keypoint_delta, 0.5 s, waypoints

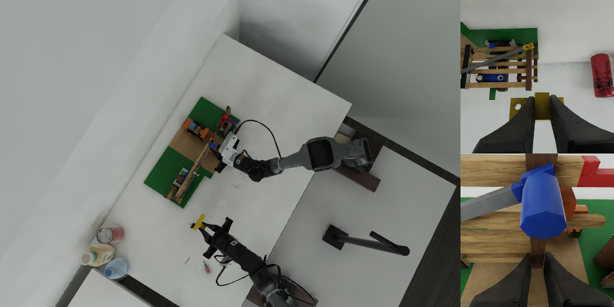R -61 1399 253, -74 50 46, 53 1 85, 12. L -86 1273 -36, -69 56 46, -55 0 -83, 14. Camera 1440, 0 99 17, 100 0 0

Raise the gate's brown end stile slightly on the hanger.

R496495494499497501492495495 L500500500508500512492500489
